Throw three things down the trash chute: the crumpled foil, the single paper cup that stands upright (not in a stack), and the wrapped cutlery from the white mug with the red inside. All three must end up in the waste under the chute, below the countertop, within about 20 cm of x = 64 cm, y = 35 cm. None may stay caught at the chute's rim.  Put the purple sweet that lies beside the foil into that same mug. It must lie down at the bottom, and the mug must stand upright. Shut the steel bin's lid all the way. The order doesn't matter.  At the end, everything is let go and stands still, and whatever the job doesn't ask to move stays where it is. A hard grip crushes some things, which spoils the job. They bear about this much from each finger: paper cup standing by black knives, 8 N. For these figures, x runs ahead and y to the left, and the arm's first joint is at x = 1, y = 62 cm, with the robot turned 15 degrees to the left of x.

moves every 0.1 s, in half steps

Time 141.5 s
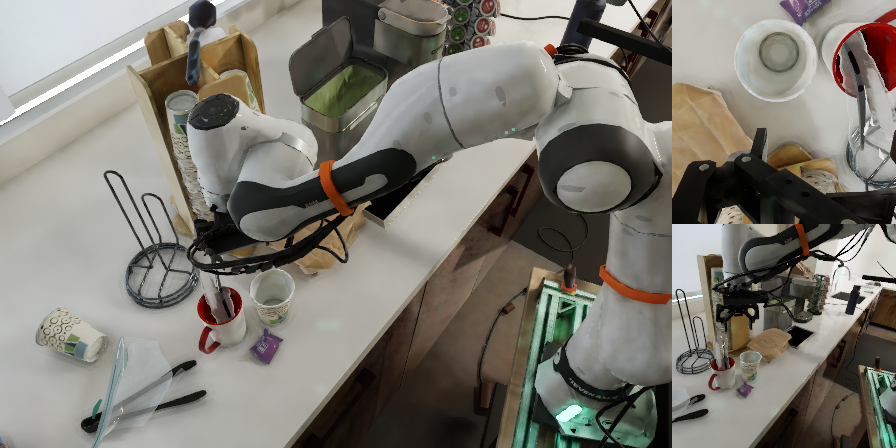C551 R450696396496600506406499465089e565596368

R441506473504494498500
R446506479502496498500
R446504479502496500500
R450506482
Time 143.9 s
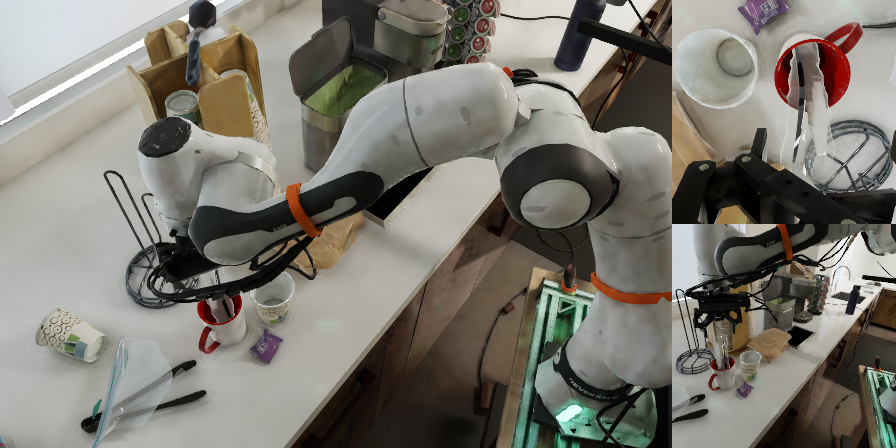C551 R437696386496600508409500459089e556603368

R504500500
R504500500
R504500500
R504500500
R504500500
R504500500
R504500500
R504500500
R504500500
R504498500
R504498500
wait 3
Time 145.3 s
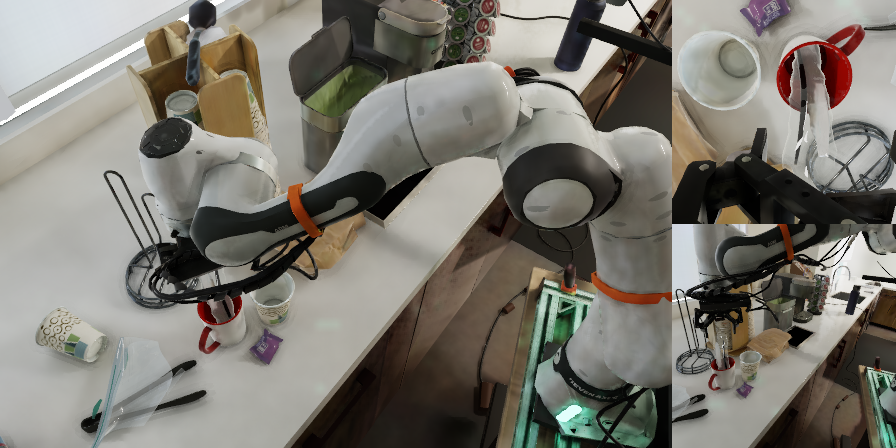C551 R437696386497600508409500459089e556603368

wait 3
R493514507500498500500
R489528513
R484544520500494500500
R476558524500494502500
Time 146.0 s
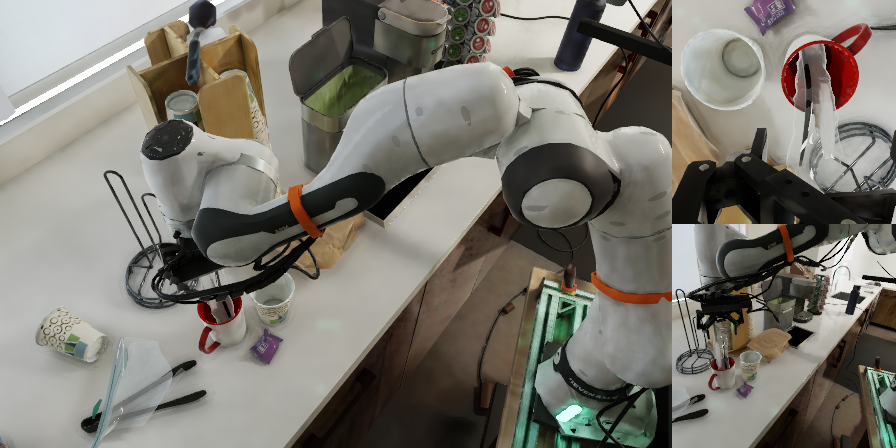C551 R438698387497600508409501458089e556603369

R470566525498492502500
R466570525498492502500
R466568523498492502500
R464564521500494502500
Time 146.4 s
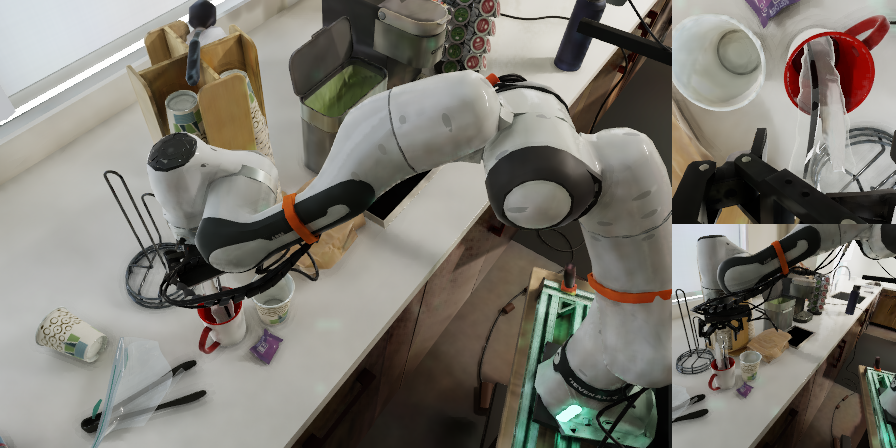C551 R437707391498600508410501456089e553606371

R464558519500494504500
R463554515
R467540511
R469534511
